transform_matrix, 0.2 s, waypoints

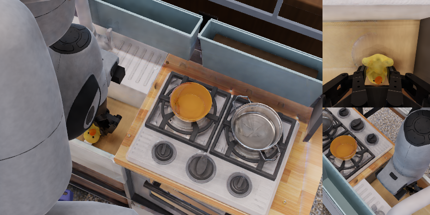R 291 139 -69, -3 -1 -100, -1 -100 1, 36. Camera -10 -157 859, 39 18 -90, 41 -91 0
matrix: 1.000 -0.005 -0.026 0.291 -0.005 -1.000 -0.005 0.139 -0.026 0.005 -1.000 -0.069; gripper: 0.036

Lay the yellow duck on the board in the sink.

matrix: 1.000 -0.002 -0.007 0.300 -0.002 -1.000 0.002 0.140 -0.007 -0.002 -1.000 -0.072; gripper: 0.000
